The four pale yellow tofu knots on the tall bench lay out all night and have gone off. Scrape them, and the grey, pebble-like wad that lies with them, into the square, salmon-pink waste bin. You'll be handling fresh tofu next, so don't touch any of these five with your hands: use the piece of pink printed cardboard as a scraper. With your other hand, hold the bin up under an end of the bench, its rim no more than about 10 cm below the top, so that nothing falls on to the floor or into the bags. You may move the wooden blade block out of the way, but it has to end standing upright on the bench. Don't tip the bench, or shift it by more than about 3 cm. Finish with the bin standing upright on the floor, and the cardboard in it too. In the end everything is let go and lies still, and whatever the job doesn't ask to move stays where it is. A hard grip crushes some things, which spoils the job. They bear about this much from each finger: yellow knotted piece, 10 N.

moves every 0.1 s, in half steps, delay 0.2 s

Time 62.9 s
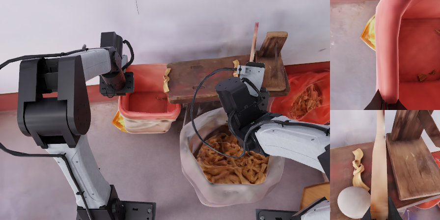C566 R536665336527554580596489474007 L439689348486598514599513504002

R406500519498490523494
R408500520498490523494
R414500519499490525494
R420500517501490525494
R427502515500490527494
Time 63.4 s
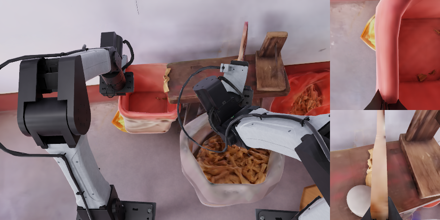C566 R528665338530554579595487473007 L439689348486598514599513504002

R427500515500488527494
R425500515500488527494
R422500517500486527494
R422502517500486527494
R423502516500486527494
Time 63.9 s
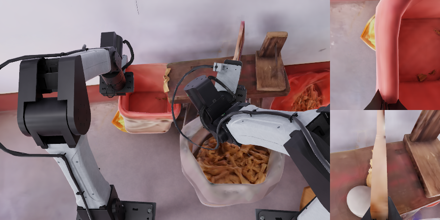C566 R525665338531553579595487472007 L439689348486598514599513504002

R427502515500486527494
R429502514500486529494
R431500514501486531494
R431500514499486532494
R433502513498486530494
